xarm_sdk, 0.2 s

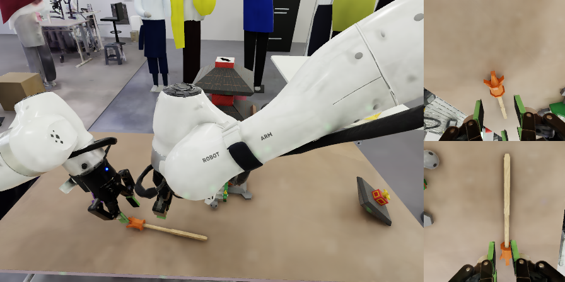R 289 144 81, 1 20 -98, -99 12 2, 25. L 294 237 62, -8 -43 -90, 97 -23 2, 50. Camera -101 18 577, 82 1 -57, 3 -100 2
right.set_servo_cartesian([288.9, 143.6, 80.6, 179.1, 11.5, -97.0])
right.set_gripper_position(246)
left.set_servo_cartesian([294.1, 237.0, 62.2, 178.6, 25.6, 76.1])
left.set_gripper_position(484)

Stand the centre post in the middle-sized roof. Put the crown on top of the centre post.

right.set_servo_cartesian([286.2, 150.9, 72.4, 178.8, 11.1, -98.1])
right.set_gripper_position(244)
left.set_servo_cartesian([294.4, 237.5, 61.5, 179.2, 25.7, 77.8])
left.set_gripper_position(486)
